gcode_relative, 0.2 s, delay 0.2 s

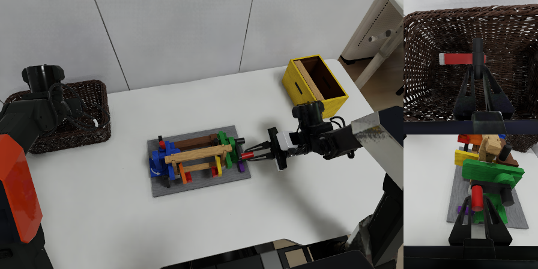R 295 -144 75, 9 96 -26, 97 -2 25, 15. L 535 339 110, 66 26 -71, 14 -97 -22, 11. Camera 43 44 671, 49 -11 -86, -22 -98 0

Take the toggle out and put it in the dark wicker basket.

T1 G91 G1 X0.0 Y0.0 Z0.0 A0.0 B0.0 C0.0 S0.0
T2 G91 G1 X-0.5 Y0.0 Z-4.3 A0.0 B0.0 C0.0 S0.0
